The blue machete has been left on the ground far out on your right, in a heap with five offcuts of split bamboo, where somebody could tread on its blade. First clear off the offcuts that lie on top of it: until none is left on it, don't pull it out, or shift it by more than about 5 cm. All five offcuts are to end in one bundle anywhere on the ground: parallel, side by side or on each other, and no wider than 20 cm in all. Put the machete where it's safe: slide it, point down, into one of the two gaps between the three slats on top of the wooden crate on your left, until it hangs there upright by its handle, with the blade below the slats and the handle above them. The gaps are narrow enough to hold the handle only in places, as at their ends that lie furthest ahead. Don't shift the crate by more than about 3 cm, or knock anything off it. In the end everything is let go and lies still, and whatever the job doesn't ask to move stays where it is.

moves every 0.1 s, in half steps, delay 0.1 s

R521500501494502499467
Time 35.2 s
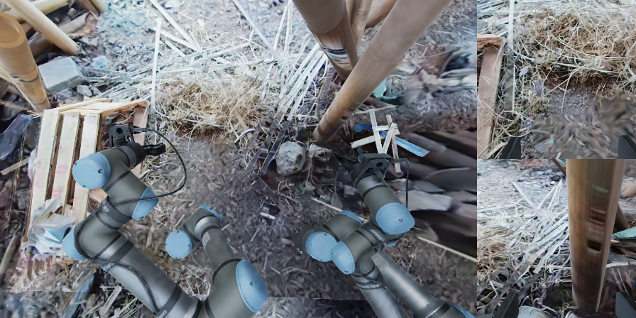C575 R589683308498555583600501502087 L408678310499586551600501500087

R542500505488502501467
R582498510476504501469
R603500511470506503485
R628498514462508503500
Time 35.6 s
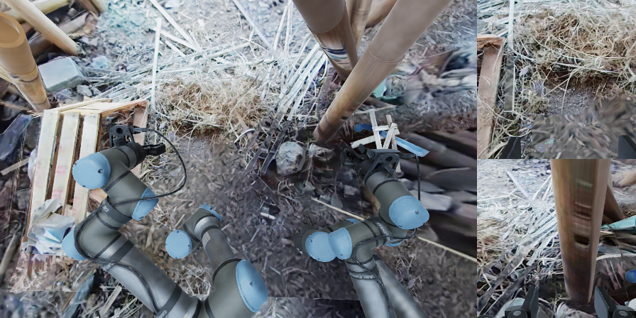C575 R601683309499565576600502499054 L408678310499586551600501500087

R634500512460508503500
R641498515457508502500
R643500514457508502500
R643500514457508502500
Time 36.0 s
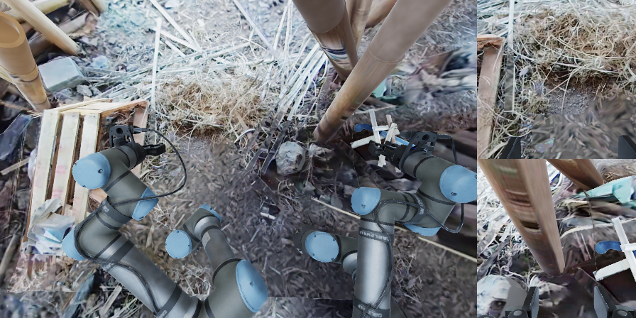C575 R626683311502583556600502494054 L408678310499586551600501500087

R643498514458508504500
R640500513460508503500
R640498513460506503500
R626500512464506502500
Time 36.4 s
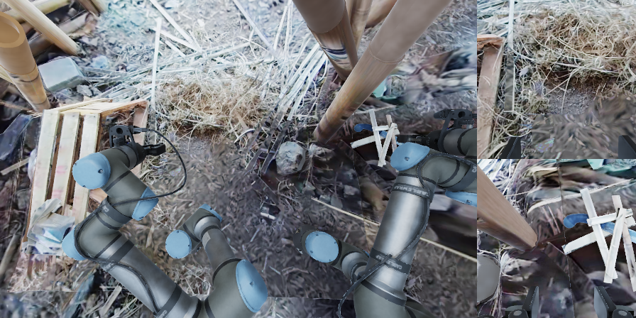C575 R651683313502594533599502488054 L408678310499586551600501500087

R611498511467506501500
R576500507478504501500
R552500504484502500500
R523500501492500500500
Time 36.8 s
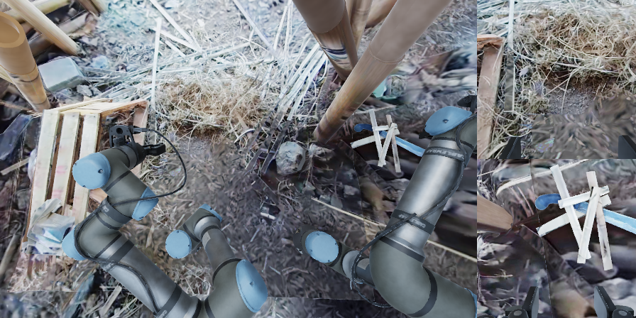C575 R667683315502599517599501486054 L408678310499586551600501500087

R510500500
hold
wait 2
R511516512502502501500
R522532526503504503500
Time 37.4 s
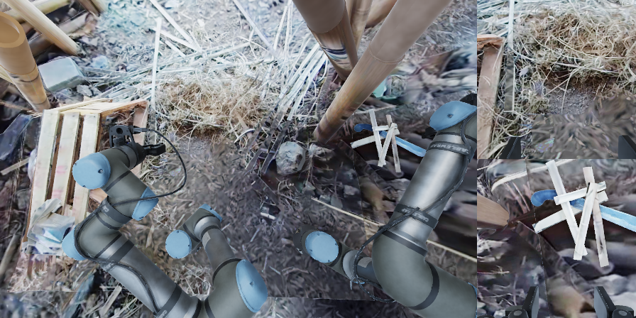C575 R668683315502599515599500486054 L408678310499586551600501500087

R540566548503506505500
R551584562503508505500
R563602576506510507500
R565608579506510507500
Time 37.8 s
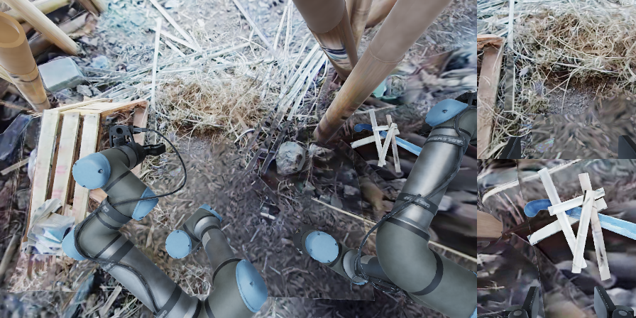C575 R677697326500598518598504481054 L408678310499586551600501500087

R568612583506510509500
R568610583506510507500
R570608582506510509500
R568610581506510507500
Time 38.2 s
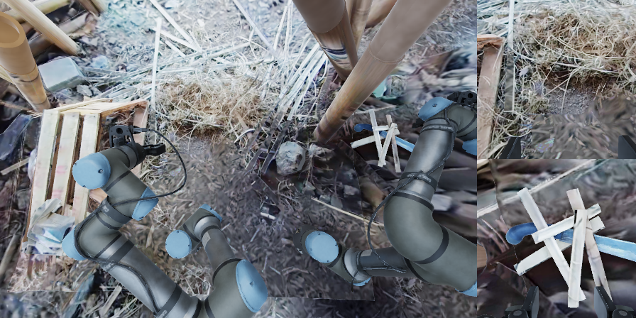C575 R689717340496598522596509475054 L408678310499586551600501500087

R562600574504508507500
R555590567503508505500
R540562548503504505500
R528546533503504503500
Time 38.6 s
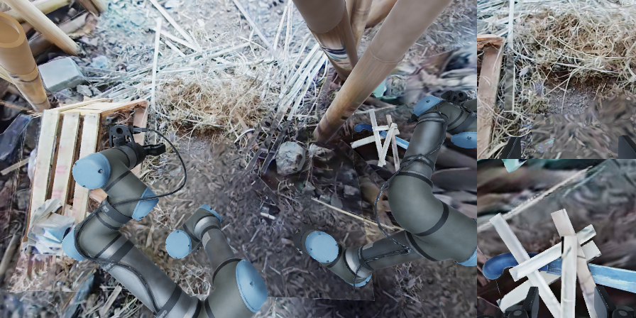C575 R699733353493597524595514471054 L408678310499586551600501500087

R513518513
R506508507
hold
hold
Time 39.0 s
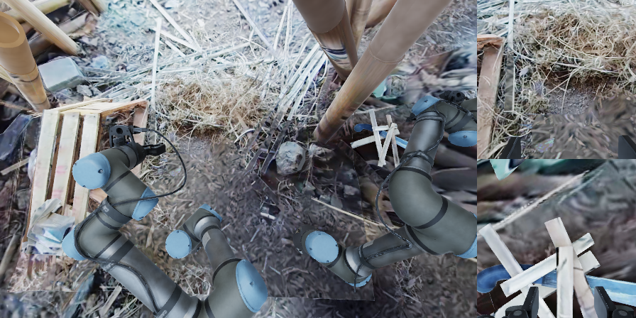C575 R701735354493597525594515470054 L408678310499586551600501500087

hold
R499522506500500500489
R498542511498500499489
R497582521497502495490
R495606530494502493500
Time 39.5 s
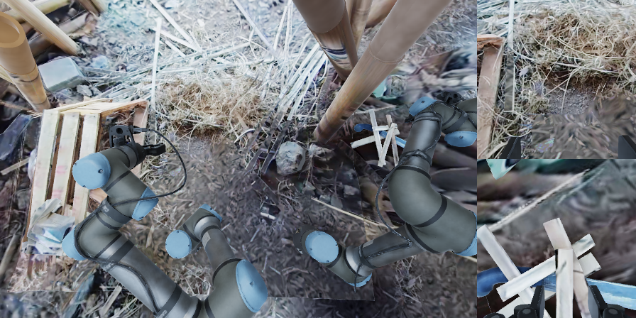C575 R701741356494597524594513470043 L408678310499586551600501500087

R495618532495502495500
R495610530
R496584519
R497564515
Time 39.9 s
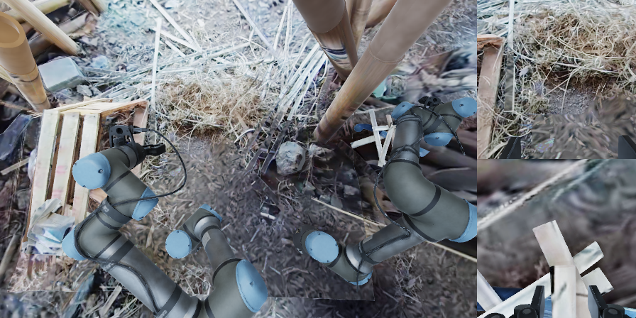C575 R700761361496597522594511469043 L408678310499586551600501500087

R498540509
R497532507
R497518503500500498460
R499510502500500498460
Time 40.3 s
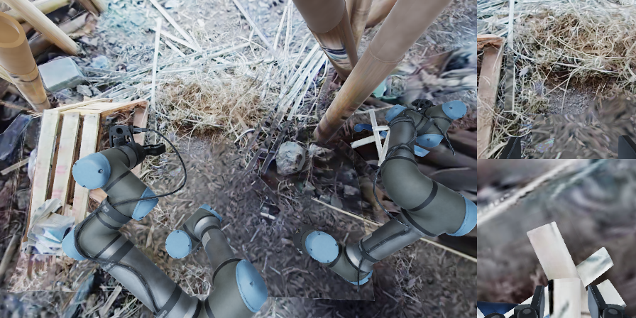C575 R700767363497597522594510469041 L408678310499586551600501500087

R498504500500500498460
R500500500500500500470
R500500500500500500470
R500498500500500500470
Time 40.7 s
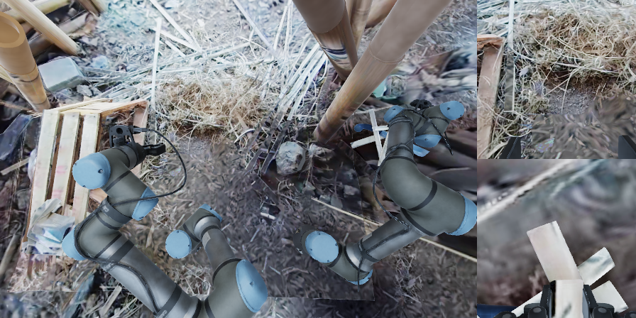C575 R700768363497598522594510469030 L408678310499586551600501500087

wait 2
R500480500
R500462500
R500432500
R500416502
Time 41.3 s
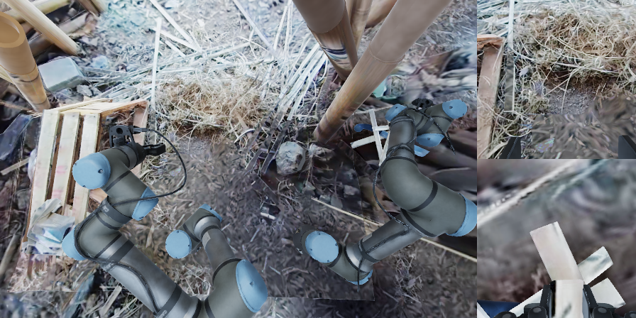C575 R700762363497598522594510469030 L408678310499586551600501500087

R500402502
R500398500
R500420500
R500444500
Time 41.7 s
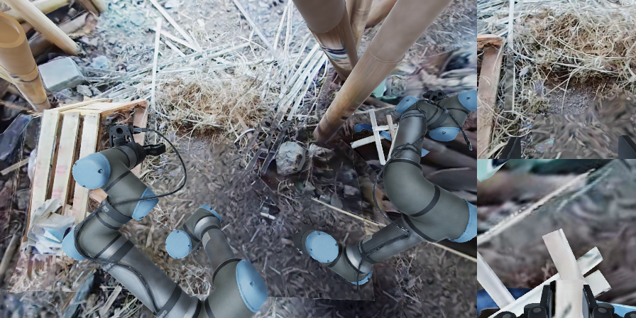C575 R700745363497598522594510469030 L408678310499586551600501500087

R500476500
R500486500
R500496500
hold
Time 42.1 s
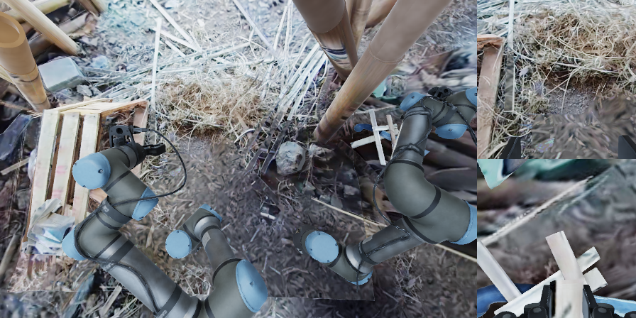C575 R700743363497598522594510469030 L408678310499586551600501500087

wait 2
R485502481498510500490
R473506463496520501490
R446516426492540502490
R433518407490552502490
R416524384488564503490
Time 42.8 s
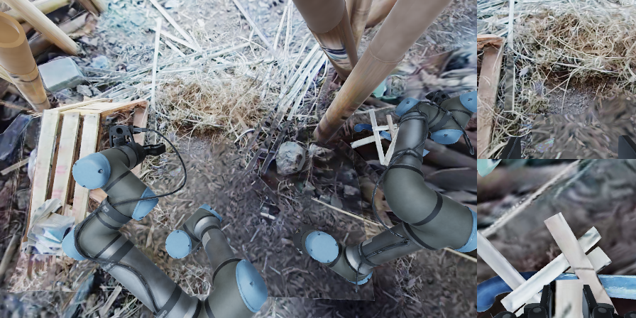C575 R692745352500598518586509449030 L408678310499586551600501500087

R415522382488566503490
R410524377487568505490
R410522377487568505490
R412530379488566503490
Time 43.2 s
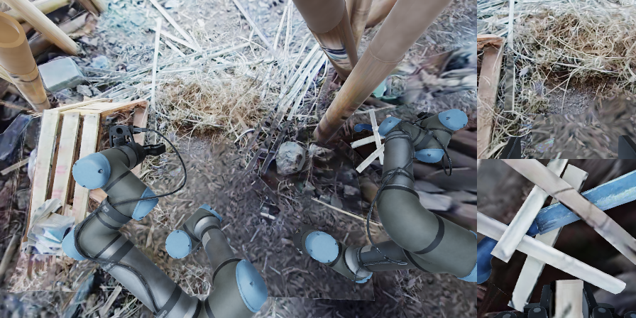C575 R676749330504600509557505418030 L408678310499586551600501500087

R413536382488564503490
R437564412490548502490
R455588440494534501490
R482608473498514500490
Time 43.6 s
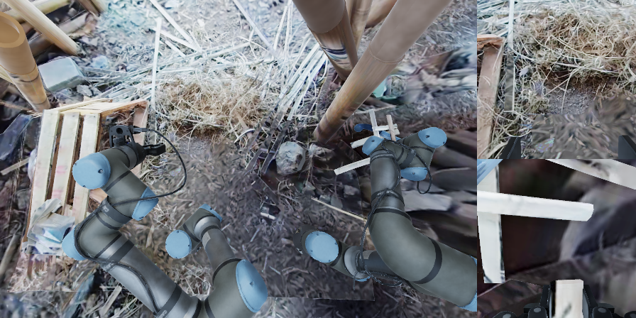C575 R664759313504600502528501404030 L408678310499586551600501500087

R491612488498506500490
R500588498
R500566498
R500540498
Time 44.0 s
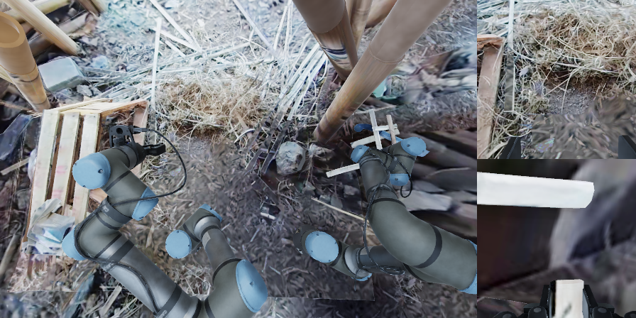C575 R663775311504600501525500403030 L408678310499586551600501500087

R500536498
R498522499500500500515
R498514499500500500515
R500504498500500500515
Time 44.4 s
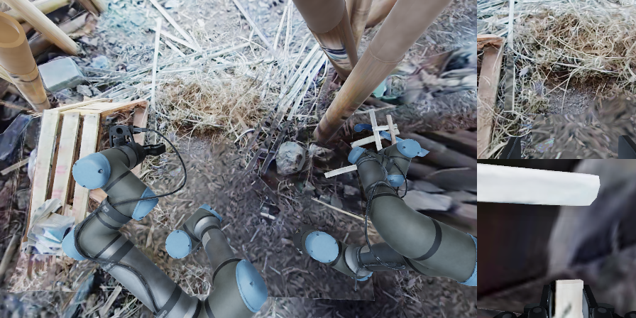C575 R663779312504600501525500403036 L408678310499586551600501500087

R500504498500500500509
R500504498
hold
hold
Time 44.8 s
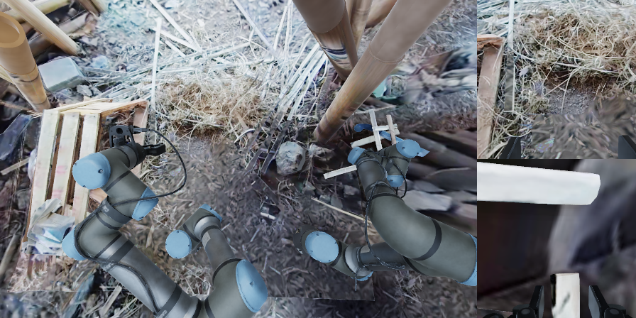C575 R663779311504600502525500403045 L408678310499586551600501500087

hold
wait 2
R500478500
R500454500
R500414502
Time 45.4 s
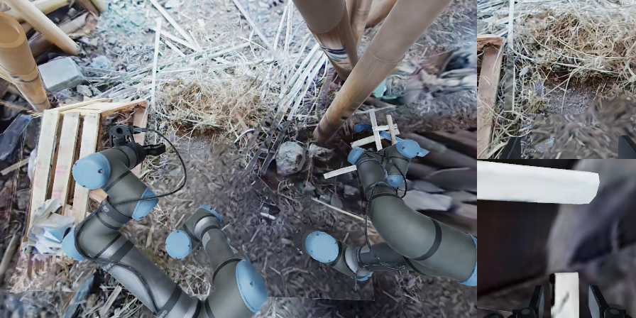C575 R662776311504600501525500403045 L408678310499586551600501500087

R502394501
R516374509502488500510
R529370512502474501510
R554402522504450501509
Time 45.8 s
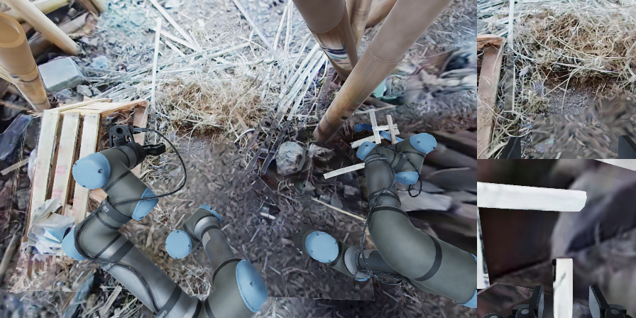C575 R665756312504600502532500405054 L408678310499586551600501500087

R569440525505436503500
R581474531506426501500
R580482529507426503500
R580488529506426501500
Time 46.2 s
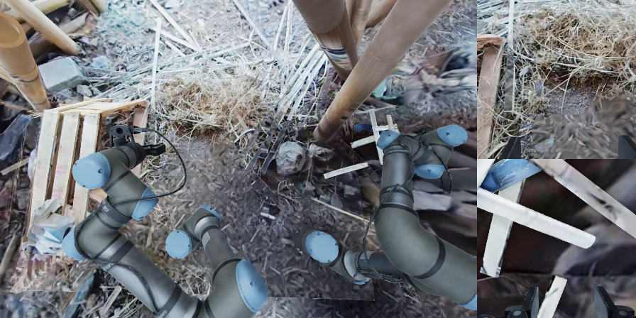C575 R678748317501600506568504427055 L408678310499586551600501500087

R580488529507426503500
R579486529506426501500
R579486529507424503500
R579486529506426501500
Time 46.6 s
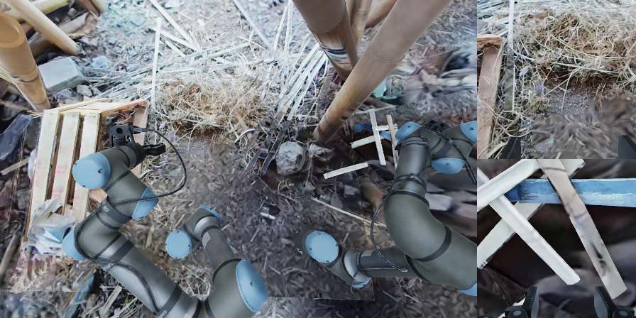C575 R692746322496599510594507466055 L408678310499586551600501500087

R579488529505426503500
R560492521504444501500
R545494516502458501500
R520498506502482500500
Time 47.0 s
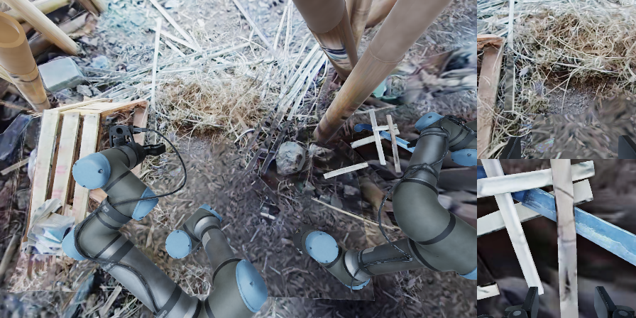C575 R704744326492599510600508503055 L408678310499586551600501500087

R509496504500492500500
hold
R500496502
hold
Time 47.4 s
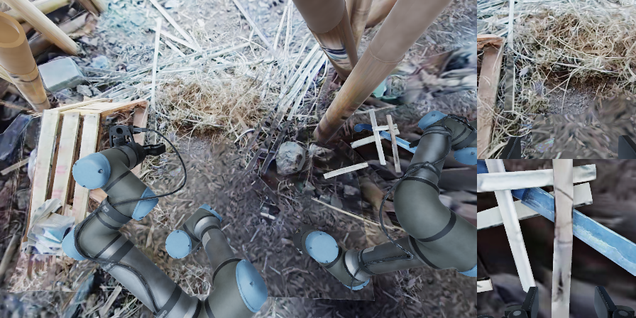C575 R705744327491599510599508507055 L408678310499586551600501500087

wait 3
R497520505
R496542507
R491584514498504500500
R488610519
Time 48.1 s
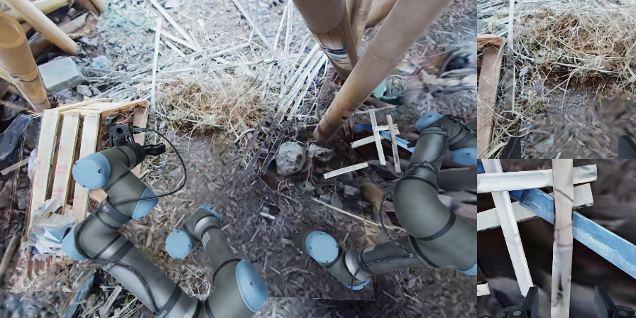C575 R705750328491599510599508506055 L408678310499586551600501500087

R486620520
R487612515498502500500
R490584509
R493564506
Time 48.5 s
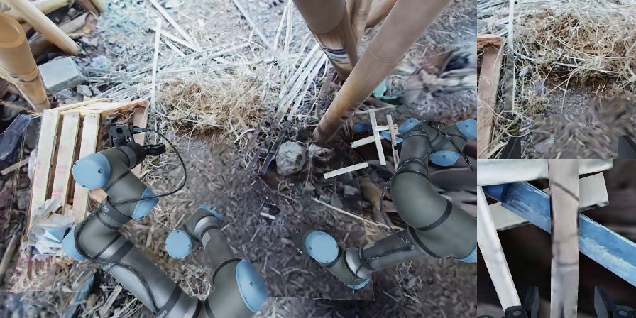C575 R703770331492599509600508504055 L408678310499586551600501500087

R497540503
R497534503
R498518500500500500460
R498512499500500500460
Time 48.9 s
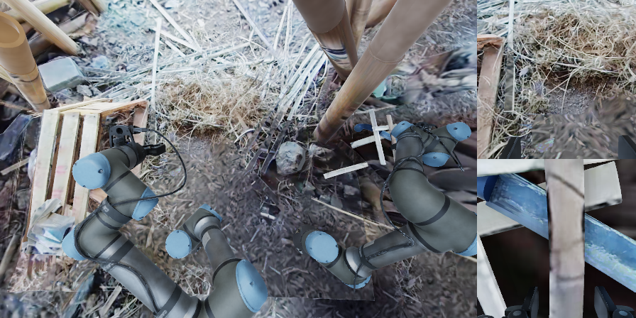C575 R702775332492599509600508504053 L408678310499586551600501500087

R500504498500500500460
R500504498500500500463
R500502498500500500468
R500502498500500500468
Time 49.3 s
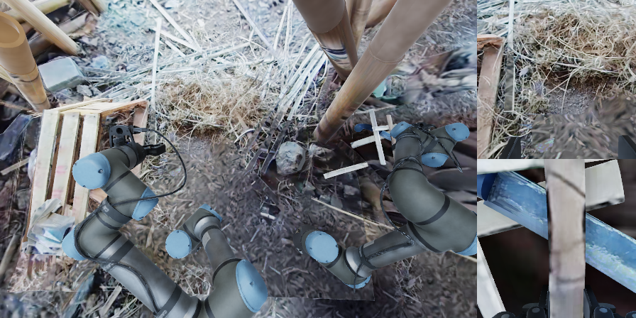C575 R702776332492599509600508504032 L408678310499586551600501500087

R498502499500500502468
hold
hold
hold
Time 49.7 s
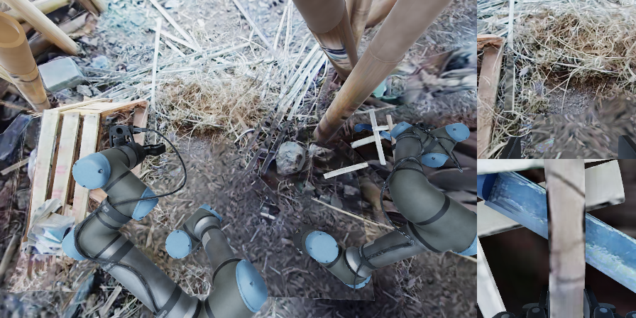C575 R702776332491599510600508504032 L408678310499586551600501500087

hold
R500484498
R500464500
R500432502
R503412503
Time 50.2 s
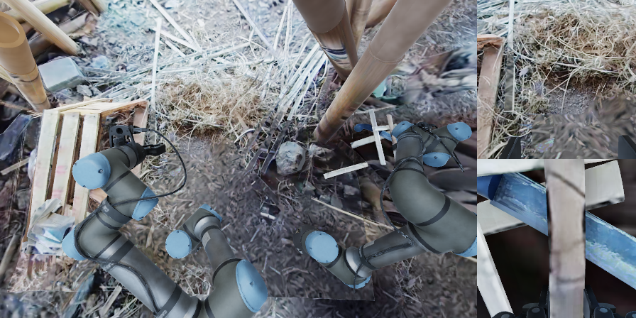C575 R702771332491599509600509504032 L408678310499586551600501500087

R502400501
R500396502
R500418502
R500442502
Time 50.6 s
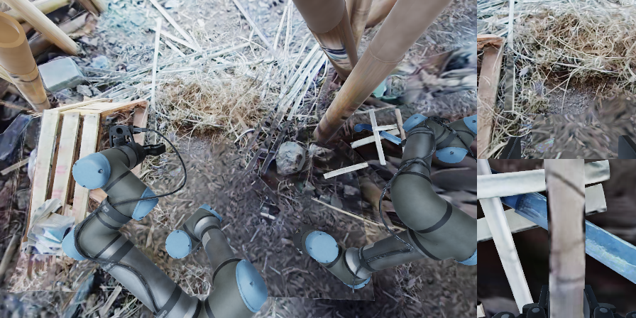C575 R702754332491599509600509504032 L408678310499586551600501500087

R500474502
R500484502
R500494502
R500494502
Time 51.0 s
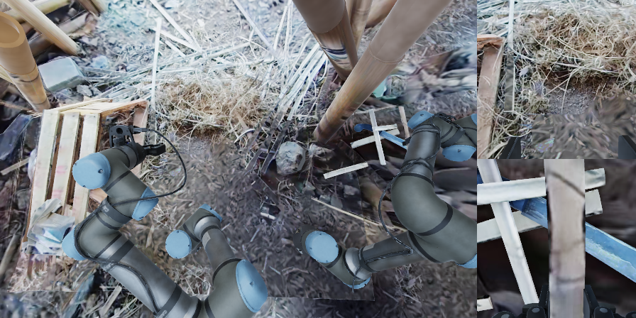C575 R702751332491599509600509504032 L408678310499586551600501500087

R500494502
hold
hold
hold
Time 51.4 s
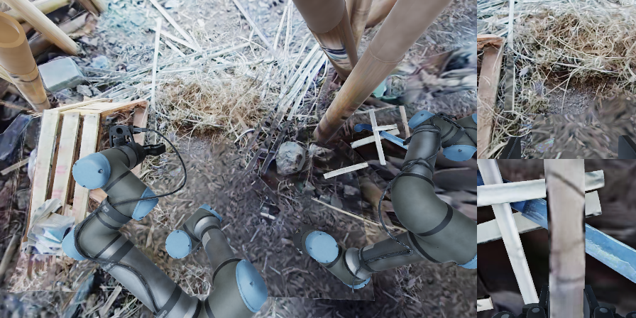C575 R702751332491599510600509504032 L408678310499586551600501500087

hold
R480502494498510499490
R462502488498520499490
R425504478496538499490
R403504473496550499490
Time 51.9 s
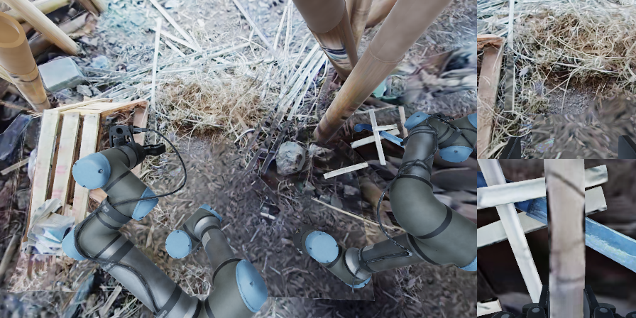C575 R696751330493599509599508493032 L408678310499586551600501500087

R377504467495562497490
R372504462495566497490
R366504461495568497490
R366504461495568497490
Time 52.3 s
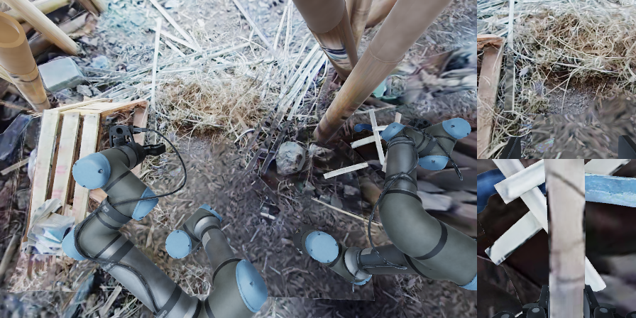C575 R673752324497600508589506454032 L408678310499586551600501500087

R366504463495568497490
R366504461495568497490
R368504461496568499490
R365506459493568497490
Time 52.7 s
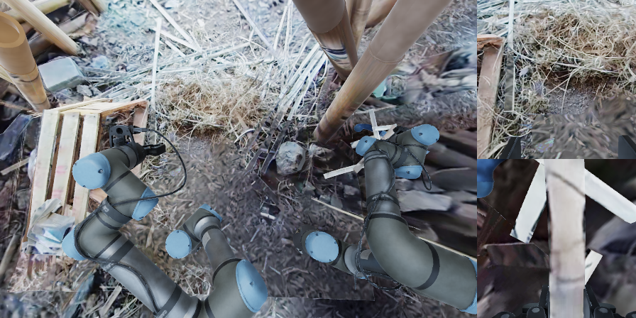C575 R649752317502600505561503421032 L408678310499586551600501500087

R375520463496564499490
R381534466495560497490
R423568477498540499490
R454590486498524499490
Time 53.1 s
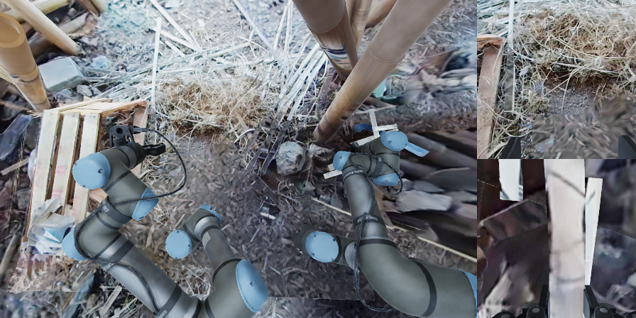C575 R627757311504600501528500404032 L408678310499586551600501500087

R488602494498508500490
R493596496
R501572498
R501554496
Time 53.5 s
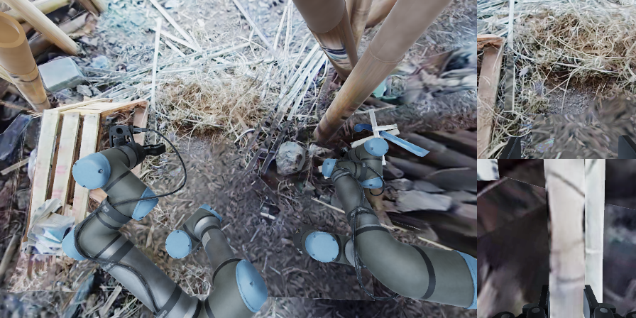C575 R626774310504600501525500403032 L408678310499586551600501500087

R501534498
R501532498
R501520498500500500516
R501512498500500500516
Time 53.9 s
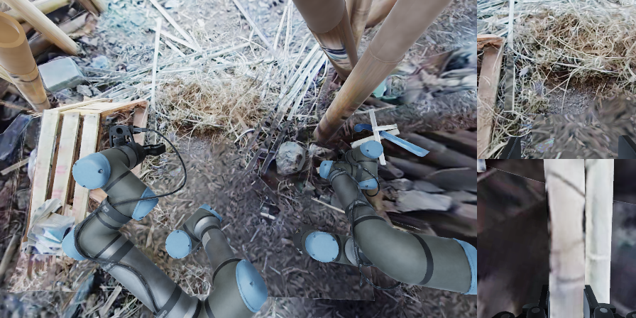C575 R626779310504600501525500403032 L408678310499586551600501500087

R500504498500500500516
R500502498498500500510
hold
hold
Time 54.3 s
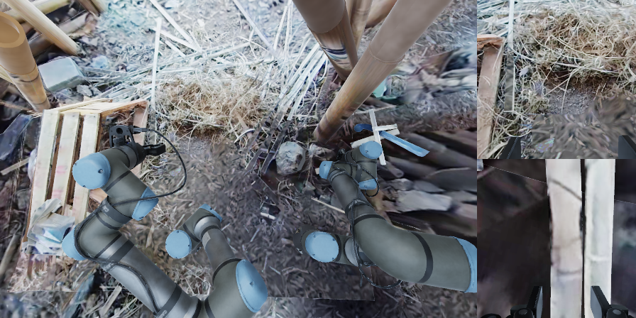C575 R626779310504600500525499403047 L408678310499586551600501500087

hold
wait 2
R500480498
R500458498
R500420502
